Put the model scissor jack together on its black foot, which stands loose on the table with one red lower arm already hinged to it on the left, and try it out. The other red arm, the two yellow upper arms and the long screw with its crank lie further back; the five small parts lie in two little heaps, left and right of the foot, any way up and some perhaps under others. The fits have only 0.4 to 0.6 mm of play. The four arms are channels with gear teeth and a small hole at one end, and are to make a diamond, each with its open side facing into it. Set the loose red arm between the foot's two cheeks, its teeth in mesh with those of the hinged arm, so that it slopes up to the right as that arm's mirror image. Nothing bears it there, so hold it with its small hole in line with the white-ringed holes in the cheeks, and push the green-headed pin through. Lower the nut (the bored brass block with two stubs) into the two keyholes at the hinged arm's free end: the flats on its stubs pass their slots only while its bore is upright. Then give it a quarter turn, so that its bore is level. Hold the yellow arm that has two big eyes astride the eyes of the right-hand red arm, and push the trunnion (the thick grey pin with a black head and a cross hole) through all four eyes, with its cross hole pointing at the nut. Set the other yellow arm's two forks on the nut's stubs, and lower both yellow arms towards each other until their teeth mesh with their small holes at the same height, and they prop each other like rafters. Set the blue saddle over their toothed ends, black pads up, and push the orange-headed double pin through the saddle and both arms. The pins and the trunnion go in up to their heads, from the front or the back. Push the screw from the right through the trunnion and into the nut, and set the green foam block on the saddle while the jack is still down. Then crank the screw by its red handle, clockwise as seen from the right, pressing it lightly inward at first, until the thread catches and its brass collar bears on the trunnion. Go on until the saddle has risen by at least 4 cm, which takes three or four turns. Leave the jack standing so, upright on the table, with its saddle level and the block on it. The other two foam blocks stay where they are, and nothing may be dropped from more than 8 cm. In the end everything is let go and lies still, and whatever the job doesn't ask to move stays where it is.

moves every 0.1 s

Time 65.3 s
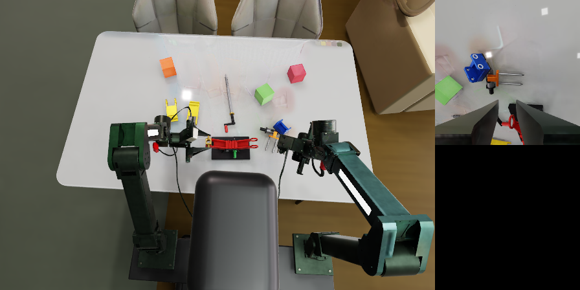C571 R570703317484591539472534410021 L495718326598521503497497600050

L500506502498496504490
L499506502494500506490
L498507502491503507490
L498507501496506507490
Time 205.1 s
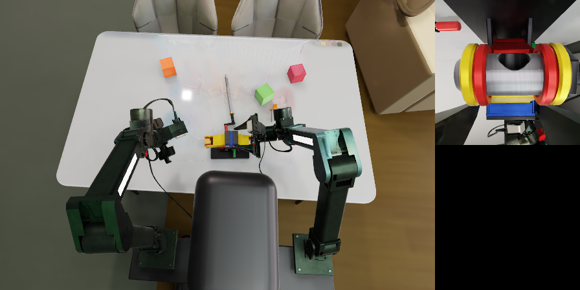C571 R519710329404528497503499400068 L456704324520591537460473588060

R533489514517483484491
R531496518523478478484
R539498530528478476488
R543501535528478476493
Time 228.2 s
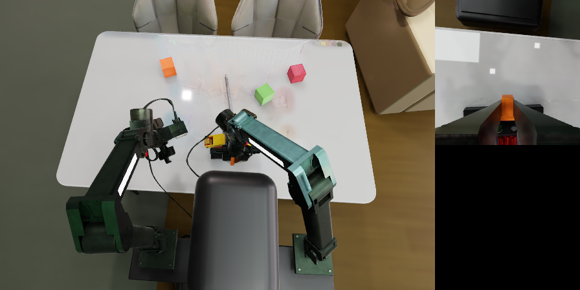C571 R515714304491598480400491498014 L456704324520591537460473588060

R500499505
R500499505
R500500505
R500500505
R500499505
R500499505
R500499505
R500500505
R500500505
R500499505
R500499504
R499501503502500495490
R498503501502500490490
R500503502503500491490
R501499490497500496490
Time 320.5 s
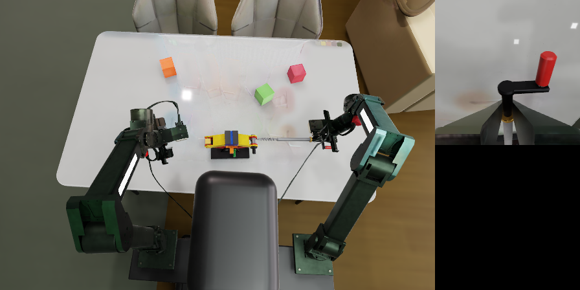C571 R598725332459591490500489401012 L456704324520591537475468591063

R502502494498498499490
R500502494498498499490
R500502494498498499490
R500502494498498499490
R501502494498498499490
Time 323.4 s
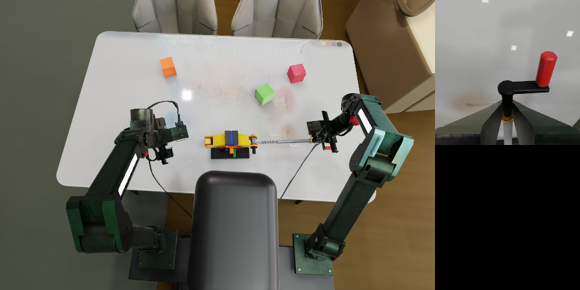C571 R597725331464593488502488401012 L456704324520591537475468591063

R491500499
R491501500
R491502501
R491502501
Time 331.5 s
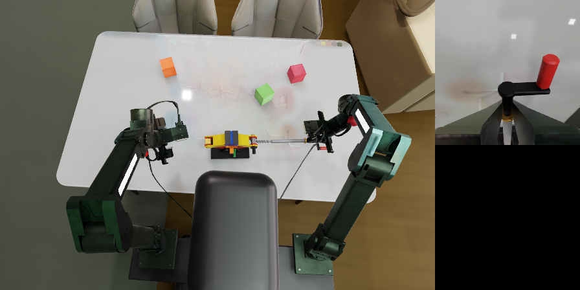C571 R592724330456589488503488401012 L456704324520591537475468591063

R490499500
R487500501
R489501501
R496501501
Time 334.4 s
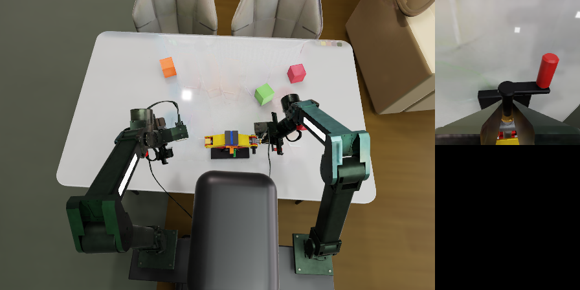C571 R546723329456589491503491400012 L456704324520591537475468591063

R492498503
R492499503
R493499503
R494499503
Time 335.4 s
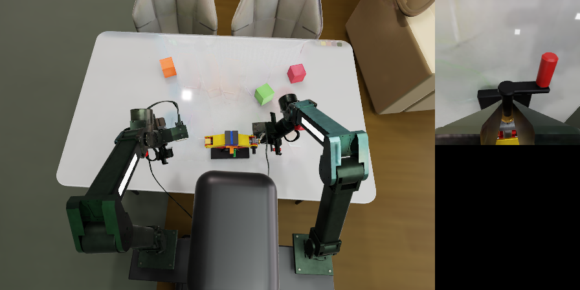C571 R545723329457590491502491400012 L456704324520591537475468591063

R494498502
R494498502
R494498502
R495498502
R494498502
R497499501500500501521
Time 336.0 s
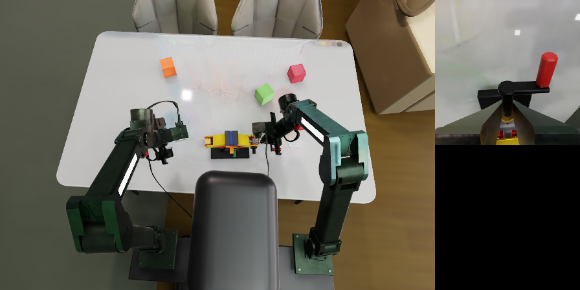C571 R545723329458590491502491400012 L456704324520591537475468591063

R500500501500500500521
R502501500500500499516
R505502498
R505502497
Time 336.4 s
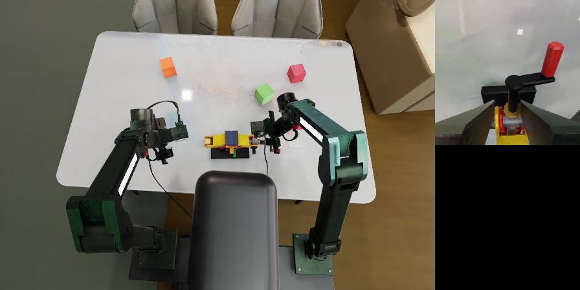C571 R544722330457590493503494400031 L456704324520591537475468591063

R505502497
R505502497
R505502497
R505502497
R505502497
R505502498
R505502498
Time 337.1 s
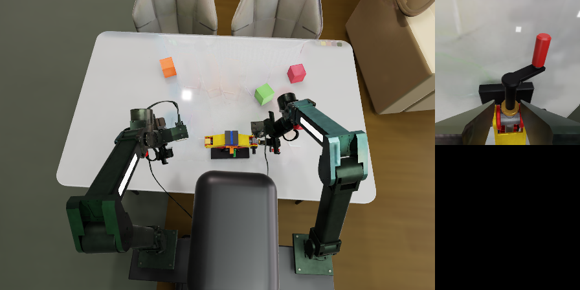C571 R544722329455589492502492400031 L456704324520591537475468591063

R505503500
R505503500
R505502501
R504501501
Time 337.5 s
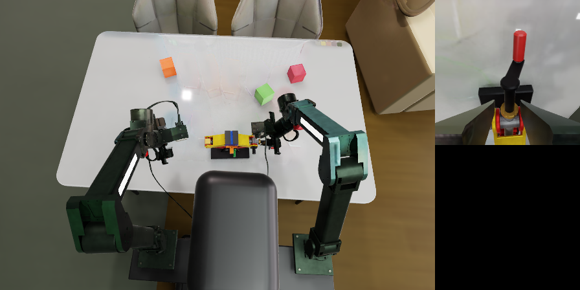C571 R545723329457590492502492400031 L456704324520591537475468591063

R502501501
hold
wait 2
R506486501
R513472502
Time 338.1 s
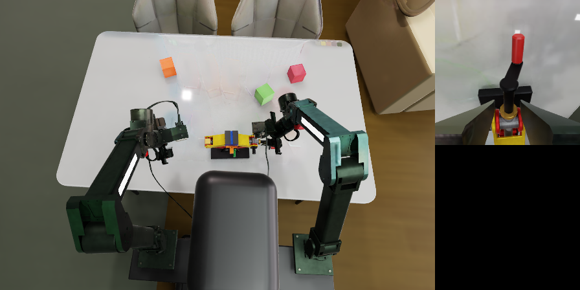C571 R546721329458590491502491400031 L456704324520591537475468591063

R516469519502508502516
R515474534504516503516
R508491550505526506528
R503503560506532508521
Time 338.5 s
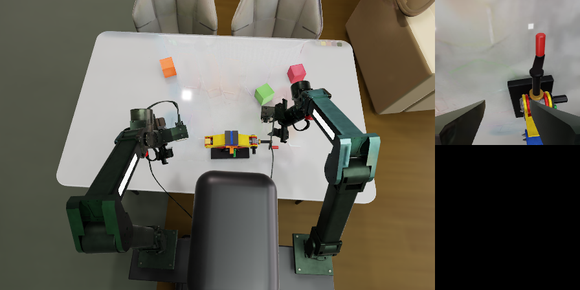C571 R552714342455589505481496402060 L456704324520591537475468591063

R501509568507536509512
R501507570508537509500
R502505572508537509511
R503505572508538508511
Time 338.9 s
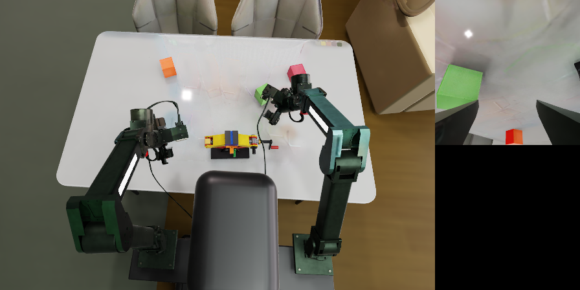C571 R553719366456583533440500420074 L456704324520591537475468591063

R504506572508538508507
R504506572509538508500
R502502546506525506500
R502497521504512503500
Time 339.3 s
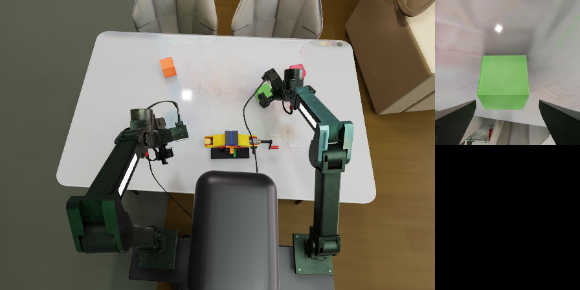C571 R554723385466578552416500446078 L456704324520591537475468591063

R501494508502503501500
R501494507503502500500
R501496505
R501498504
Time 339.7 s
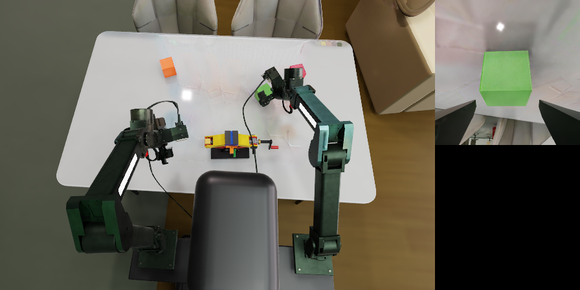C571 R554722387467577554414500449078 L456704324520591537475468591063

R500497503
R500498502
hold
hold
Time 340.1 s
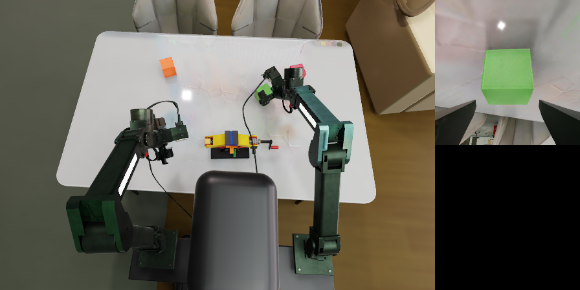C571 R554722387467577555414500449078 L456704324520591537475468591063

hold
hold
R499508502
R498514503
R498518504
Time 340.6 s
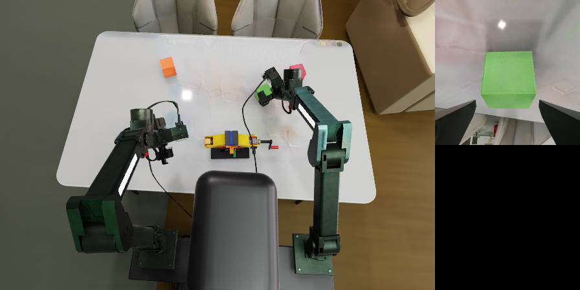C571 R554725388468577555414500449078 L456704324520591537475468591063

R498516503
R498509504
R498507503
R499507503
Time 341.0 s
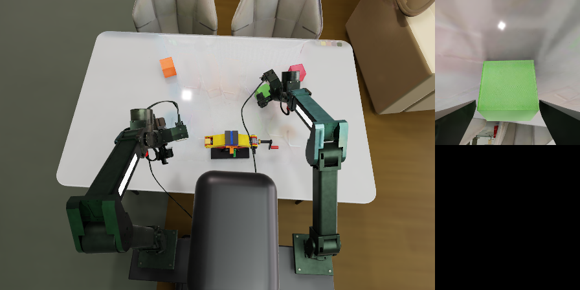C571 R553728389468577555414500449078 L456704324520591537475468591063

R499509503
R499509503
R498509502
R498506502
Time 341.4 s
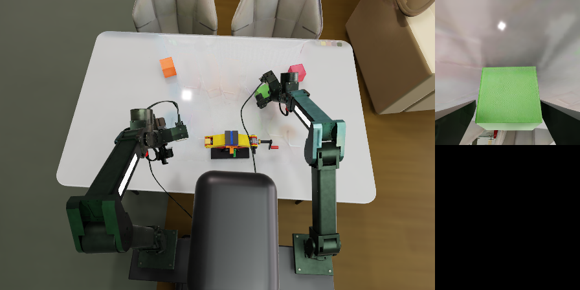C571 R553731389468577555414500449078 L456704324520591537475468591063

R499504501
hold
hold
hold
hold
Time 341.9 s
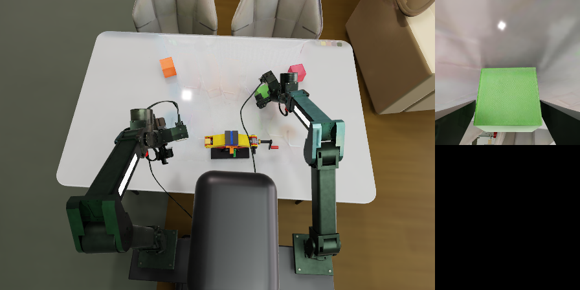C571 R553731389468577555414500449078 L456704324520591537475468591063

R500501501500500500472
R500501501500500500472
R500500500500500500484
hold
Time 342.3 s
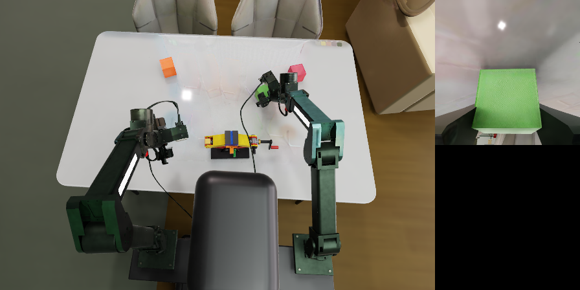C571 R553732390468577555414500449052 L456704324520591537475468591063

hold
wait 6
R500484499
R499469498500499500500
R493452490500492501500
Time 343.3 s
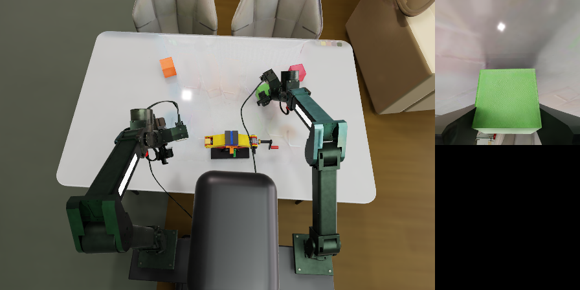C571 R553726388467577554414500449052 L456704324520591537475468591063

R487444483501486501500
R479446471501480501500
R475453462500478500500
R470463455499477500500
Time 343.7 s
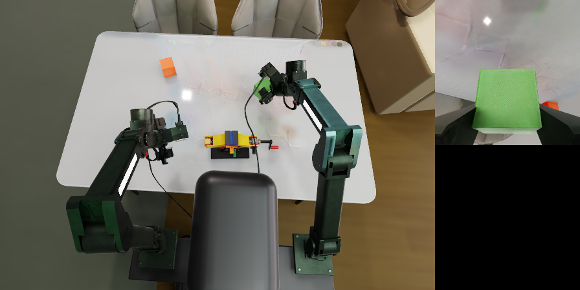C571 R546707379456576547427500431052 L456704324520591537475468591063

R468467451500477501500
R467473448500477501500
R466476447501477501500
R465481446501477501500
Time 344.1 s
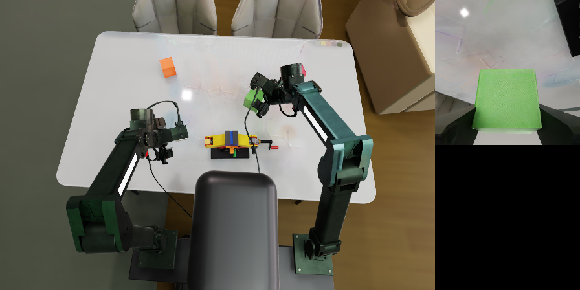C571 R534697360444576533448500414052 L456704324520591537475468591063

R464485445501476502500
R465490445500475502500
R465493444500475502500
R466499443500471502500
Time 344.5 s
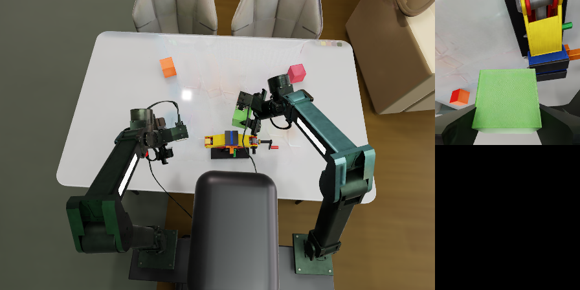C571 R521695340436576515477499403052 L456704324520591537475468591063

R466502443501467502500
R479501463500477502500
R492499483500489502500
R500498497500497501500
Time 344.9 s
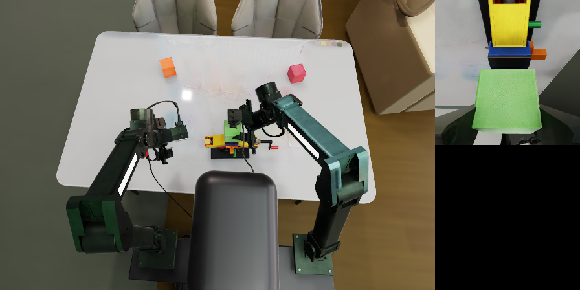C571 R514695329434575500501500400052 L456704324520591537475468591063

R500497498
R499497498
R499497498
R499497499
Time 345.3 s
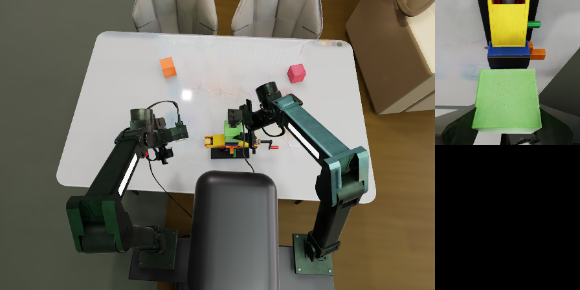C571 R514695328434575499501500400052 L456704324520591537475468591063

R499498499
hold
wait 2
R500505500
R500508500
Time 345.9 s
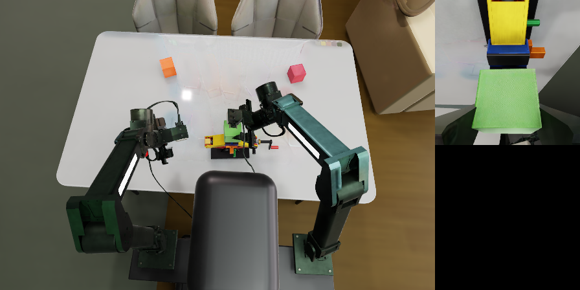C571 R514695328433574499502500400052 L456704324520591537475468591063

R500511500
R500508500
R500507500
R500508500
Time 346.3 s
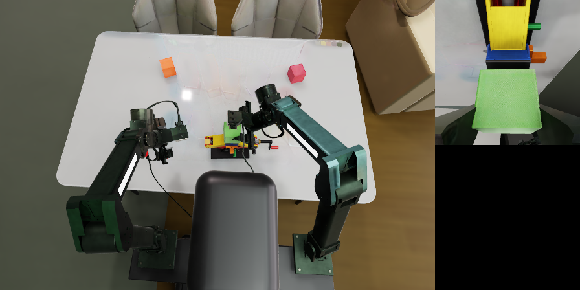C571 R514698328433574499502500400052 L456704324520591537475468591063

R500510500
R501510500
R501506500
R500504500
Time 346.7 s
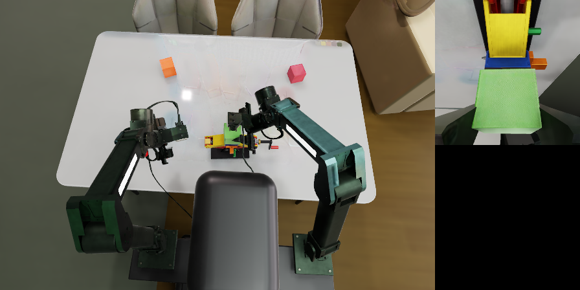C571 R514700328433574499502499400052 L456704324520591537475468591063

R500502500
R500502500
R500502500
R500502500
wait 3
R500501500500500500528
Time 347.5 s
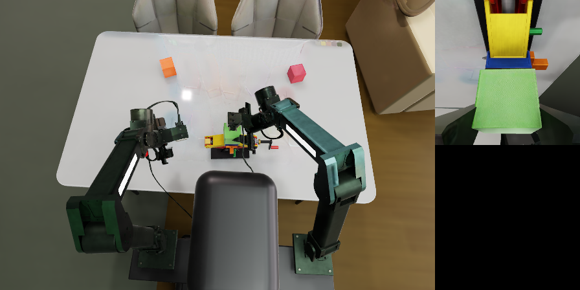C571 R514700328433574499502500400058 L456704324520591537475468591063

R500501500500500500528
R500501500500500500517
R500500500
hold
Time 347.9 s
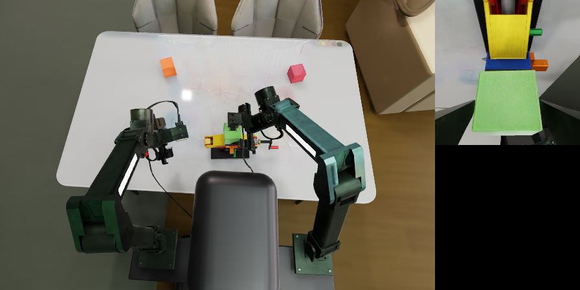C571 R514701328433574499502500400079 L456704324520591537475468591063

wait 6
R510488500
R520478500
R531480500500500498487
R536489499501500497487
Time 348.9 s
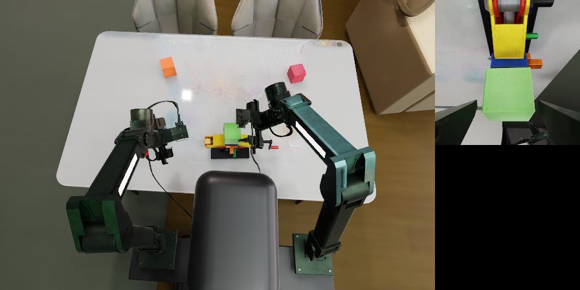C571 R522696329434575499501500400071 L456704324520591537475468591063

R527498497500499497492
R525509497500499495475
R527518497500499493476
R533524497500500492486
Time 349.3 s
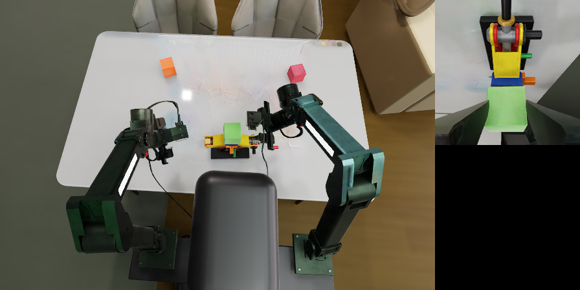C571 R530698328437577499501500400045 L456704324520591537475468591063

R524518498500500494500
R522518498500500494500
R525521498500499493500
R533526498500500492500
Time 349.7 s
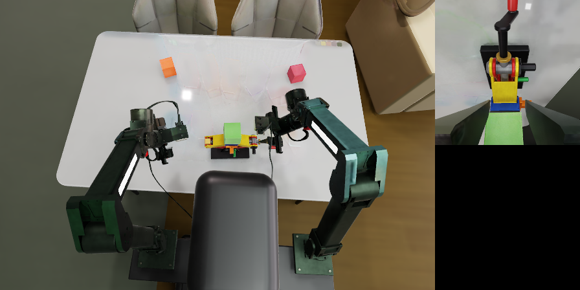C571 R541706327443582499501499400043 L456704324520591537475468591063

R524519499500500494500
R522518499500499494488
R526521498500499494488
R531525497500500493493
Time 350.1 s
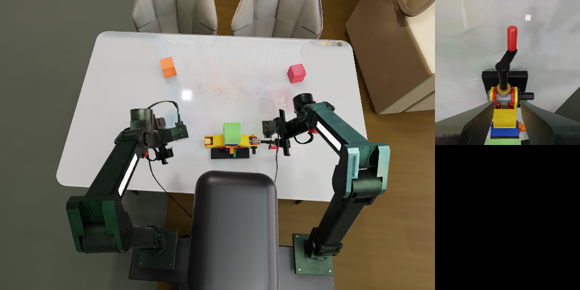C571 R550713327448585500501500400032 L456704324520591537475468591063

R524518498500500494500
R518514499500499495500
R516513498500499495500
R517514497500500495500
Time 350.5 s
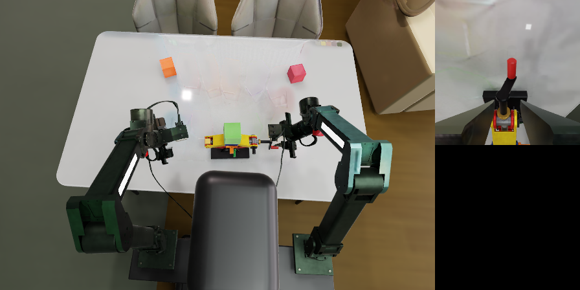C571 R557719327453588500501501400032 L456704324520591537475468591063

R515511497499500496500
R512509498499499497500
R510508498499499497500
R508506498500500497500
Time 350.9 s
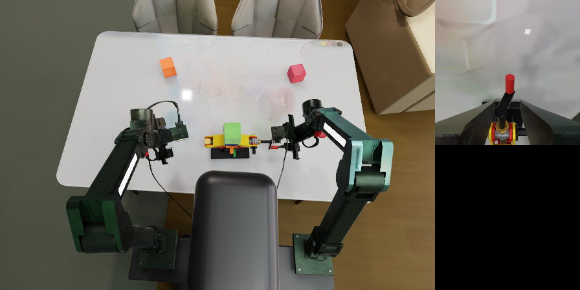C571 R561722327455589500501501400032 L456704324520591537475468591063

R508506499
R508506498499500497500
R508506498
R506504498
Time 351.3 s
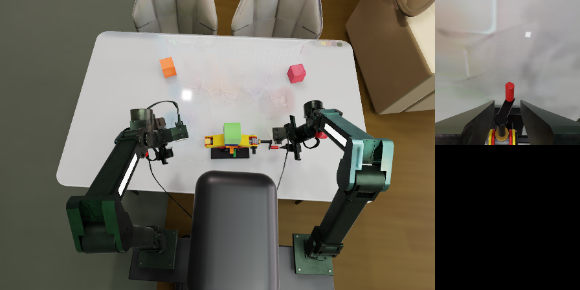C571 R563724327457590500501501400032 L456704324520591537475468591063

R504502498
R502501498
R502501498
R502501498
R502501498
R501501498
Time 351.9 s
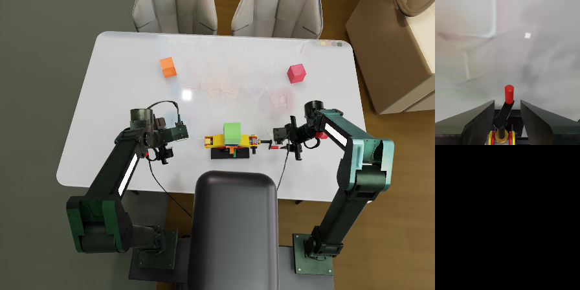C571 R564724327457590500501501400032 L456704324520591537475468591063

hold
hold
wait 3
R497506500
R494512500
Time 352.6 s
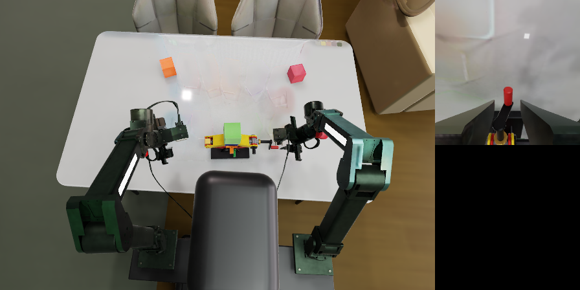C571 R564725326458591499501500400032 L456704324520591537475468591063

R493515501
R493513501
R494510501
R497506501
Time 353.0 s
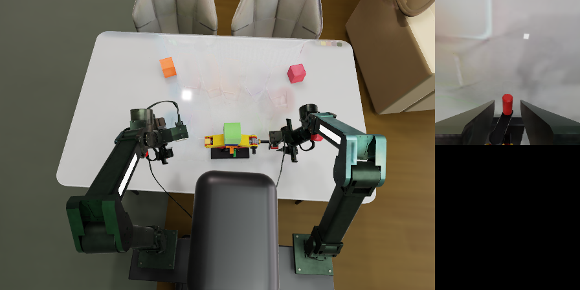C571 R562729326458591499502500400032 L456704324520591537475468591063

R497506501
R496506501
R496508500
R496508500
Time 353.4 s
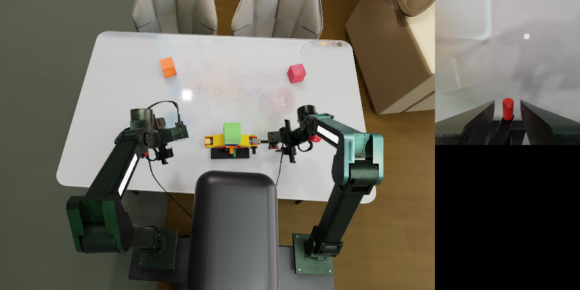C571 R561732326458591499502500400032 L456704324520591537475468591063

R496506501
R498503501
R498501501
hold
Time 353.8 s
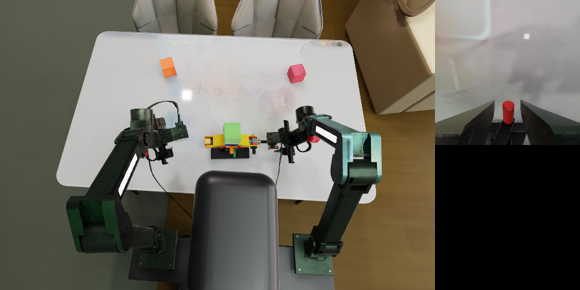C571 R560733326458591499502500400032 L456704324520591537475468591063

hold
R499501500500500500469
R499501500500500500469
R500500500500500500482
